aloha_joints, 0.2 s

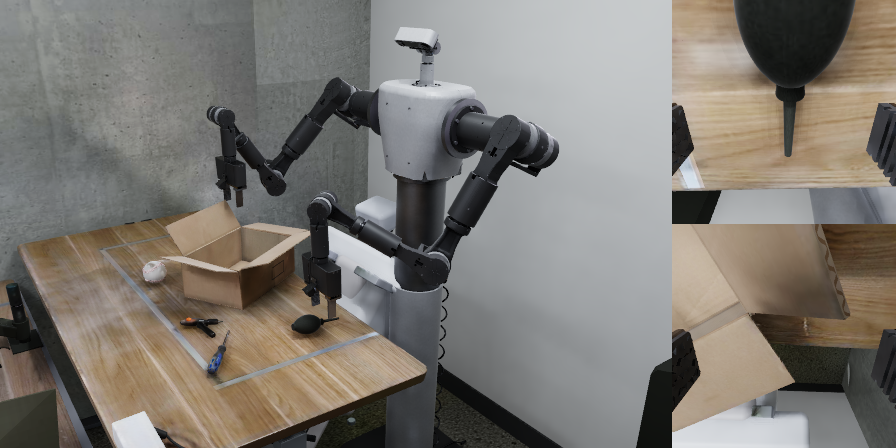R joints -57 71 96 -110 22 145 0, 472 -420 219, -3 0 -100, 4 -100 0, 80. L joints -115 -101 134 -92 -13 119 -48, 487 168 69, -5 0 -100, -3 -100 0, 80. Camera 1328 1480 881, -52 -78 -34, -83 56 0
[-2.002, -1.767, 2.330, -1.598, -0.221, 2.071, -0.834, 1.00, -0.989, 1.235, 1.677, -1.917, 0.383, 2.538, -0.004, 1.00]

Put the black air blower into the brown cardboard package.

[-2.005, -1.769, 2.337, -1.598, -0.220, 2.069, -0.839, 1.00, -0.993, 1.238, 1.676, -1.924, 0.382, 2.540, 0.000, 1.00]
